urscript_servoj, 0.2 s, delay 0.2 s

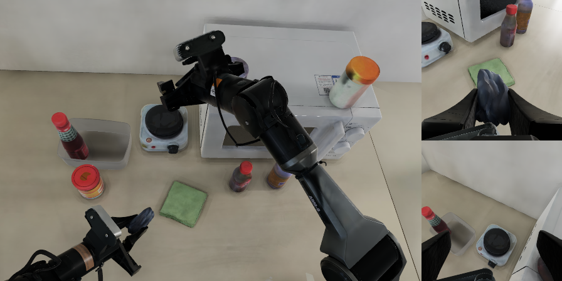R joints 32 96 -104 0 47 3, 409 -26 388, 68 44 -58, 52 -85 -2, 98. L joints -51 69 -8 0 -26 -1, 189 77 140, 56 -66 -50, -76 -65 0, 28. Camera 0 -4 881, 48 -11 -87, -5 -99 10
servoj([0.5528, 1.6699, -1.8195, -0.0068, 0.8269, 0.0518]) # right
rq_move(3) # right
servoj([-0.8858, 1.2011, -0.1449, 0.0035, -0.4578, -0.0101]) # left
rq_move(182) # left

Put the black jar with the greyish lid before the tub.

servoj([0.4194, 1.6057, -1.8393, -0.0029, 0.9779, 0.0354]) # right
rq_move(1) # right
rq_move(255) # left
